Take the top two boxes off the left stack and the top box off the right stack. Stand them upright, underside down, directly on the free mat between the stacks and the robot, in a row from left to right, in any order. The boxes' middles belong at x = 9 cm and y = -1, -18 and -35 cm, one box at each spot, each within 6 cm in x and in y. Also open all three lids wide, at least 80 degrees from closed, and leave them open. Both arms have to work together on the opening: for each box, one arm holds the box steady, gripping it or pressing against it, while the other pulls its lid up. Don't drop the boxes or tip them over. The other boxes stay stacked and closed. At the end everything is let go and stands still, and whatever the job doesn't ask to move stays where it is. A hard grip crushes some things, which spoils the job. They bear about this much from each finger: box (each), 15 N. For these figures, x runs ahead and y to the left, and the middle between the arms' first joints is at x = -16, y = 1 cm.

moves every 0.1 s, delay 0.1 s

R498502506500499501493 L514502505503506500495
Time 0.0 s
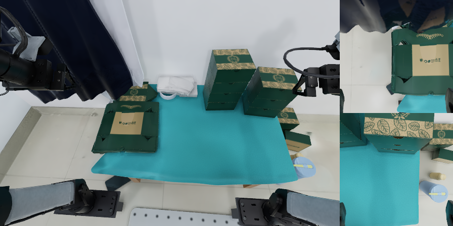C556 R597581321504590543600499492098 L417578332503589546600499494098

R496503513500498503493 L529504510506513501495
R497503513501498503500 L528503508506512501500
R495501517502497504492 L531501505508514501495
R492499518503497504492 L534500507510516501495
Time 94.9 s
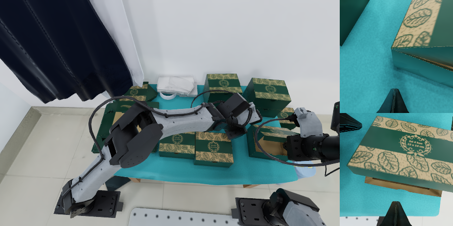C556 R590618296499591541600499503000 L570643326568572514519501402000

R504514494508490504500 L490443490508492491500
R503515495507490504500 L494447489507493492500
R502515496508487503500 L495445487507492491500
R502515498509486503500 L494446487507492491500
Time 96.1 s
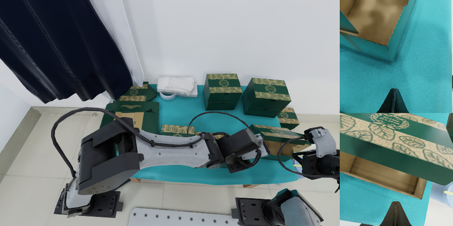C556 R601628292490584554598500518000 L564640296567572516518506402000

R496507500506494503500 L511458513506486488500
R496506501506495502500 L509462516505486489500
R496505501506496502500 L509464519505487490500
R495505501506496503500 L509466519505487490500
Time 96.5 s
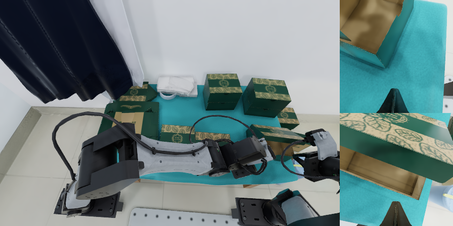C556 R602630291488582555598500521000 L566639293568570520522507403000

R495505501506497503500 L510467518505487490500
R495505501506497503500 L512469517505488490500
R494504501505498503500 L510469519504489491500
R494503501504498503500 L509467522504489491500
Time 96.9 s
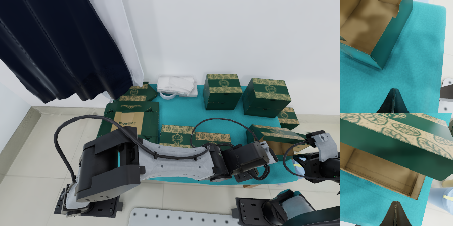C556 R603631291486581556597501523000 L567639291568570523525508403000

R493502501504498503500 L509464524504490490500
R493502501504499503500 L510463524504490490500
R493502501504499503500 L510463523504490490500
R493502501504500503500 L510463523504490490500
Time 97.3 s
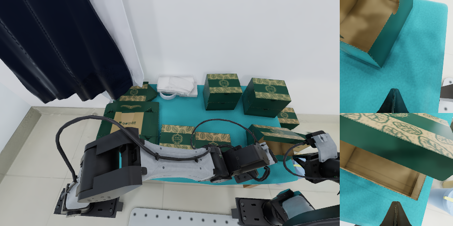C556 R603631291485581556597501524000 L567639291568569524526508404000

R495501501504500503500 L507467521504492491500
R496500501503500501500 L504475515503494494500
R498499501 L501482511502496496500
L500484508501498497500
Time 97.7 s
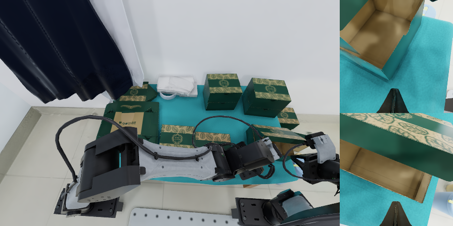C556 R601632291483579559597503524000 L570635294570565530532509406000

L499488505
L500488502
L501490500
L501494499
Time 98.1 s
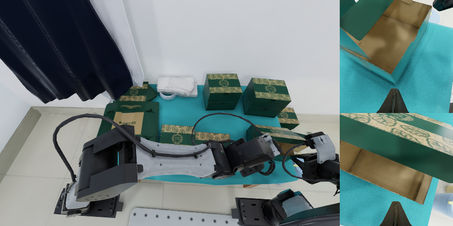C556 R601631292483579560597502525000 L570632296571563532534509406000

L500499498
L499502498
L499502498
L499502498
L499502498
L500502499
L500502498
L500502499
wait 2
R501500501 L511505508
R502500502 L523510516
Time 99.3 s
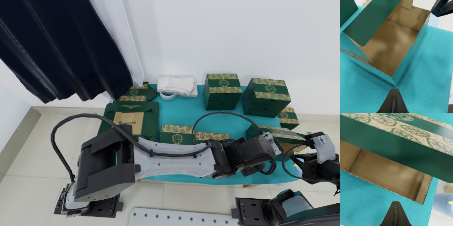C556 R601631292483579560597502525000 L570630296571563532534509406000

R502500503 L531514522
R503501504 L526531518500500503500
R503501505 L520541512499501506500
R503501506 L513540505499502505500
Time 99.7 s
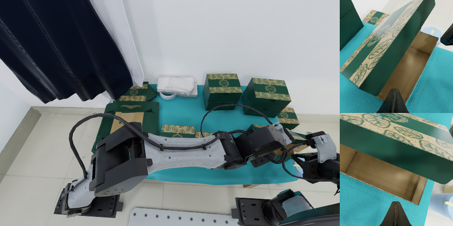C556 R602631292485578560597500524000 L578627302573559533536508407000

R503501506 L508537502499502504500
R503500506 L504535501500501503500
R504499507 L503536501500501503500
R504497511 L501534501499501504500
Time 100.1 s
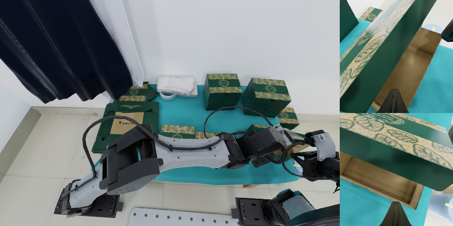C556 R603632294484578560597501524000 L582632303573560532535508407000

R504496515 L498534500499500505500
R505486520 L498533500499500505500
R506477524 L498532500499500505500
R509470528 L498532500499500505500
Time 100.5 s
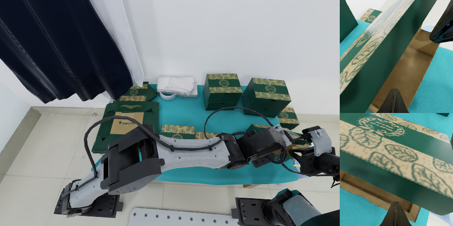C556 R603633297482579559597503526000 L582632303574559532535508407000

R510470530 L498532500499500505500
R508473532 L497528500499500505500
R507474533 L498518500500500503500
R507476535500503500500 L498510500
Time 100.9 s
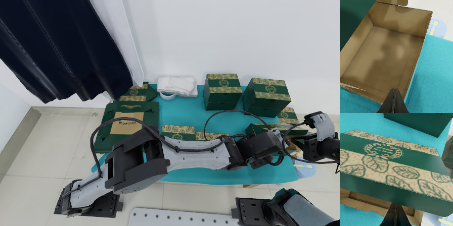C556 R604625306482579558596502527000 L582638303572561532535508407000

R507478536500503500500 L497510500
R506482538500503500500 L497509500
R504485539500503500500 L497509500
R504488528500503500500 L497509500
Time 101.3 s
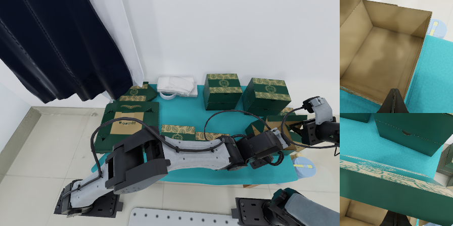C556 R605621317482579558596503527000 L582638303572561532535508407000

R504491525500503500500 L497509500
R504491526500503499500 L497509499
R503491528 L497509499
R504491522 L497508499
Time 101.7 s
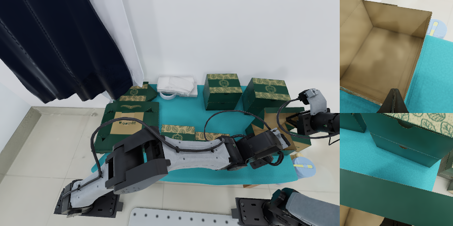C556 R604621323481580557597504526000 L582638303573561532534509407000

R505491515502502498500 L497508499
R504491512502501498500 L497508499
R504491506 L497507499
R504491502 L498507499
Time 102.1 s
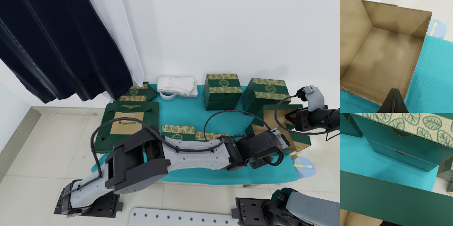C556 R605621326482580557597504524000 L582638303573561532534509407000

R504491501 L498507499
R505491500 L497507500
R506490498502500498500 L498507499
R506490499502500498500 L498507499
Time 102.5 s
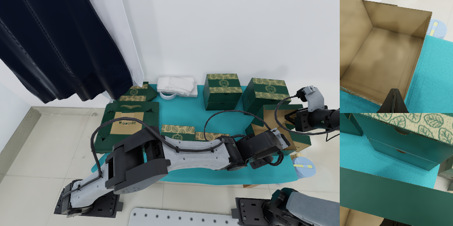C556 R605621325482581556597505524000 L582638303573561532534509407000

R505490498503499498500 L498507499
R504490497503499498500 L499506500
R504490497503499498500 L498506500
R502491499503498498500 L498505500
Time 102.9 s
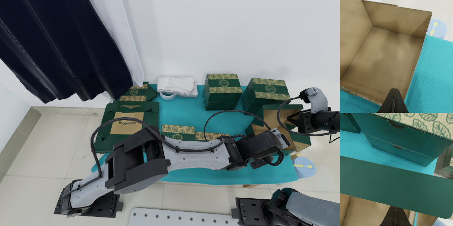C556 R606621324483581556597504523000 L582638303573561532534509407000

R501492500502498499500 L498506500
R500493501 L498506500
R500493502 L498505500
R501492502503499499500 L498506500
